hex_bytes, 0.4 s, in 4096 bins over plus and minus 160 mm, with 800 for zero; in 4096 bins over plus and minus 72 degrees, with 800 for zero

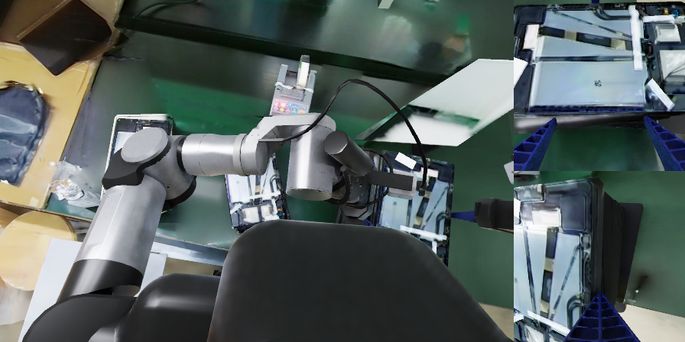R 424 636 60, -33 92 22, 92 36 -14, 0. L 254 641 92, 65 75 -14, -22 0 -98, 103. Camera 895, 0 97 24, 100 0 0

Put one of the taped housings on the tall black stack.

7FD87F83D7EE807803FFF76B7F783C8097E37FA000
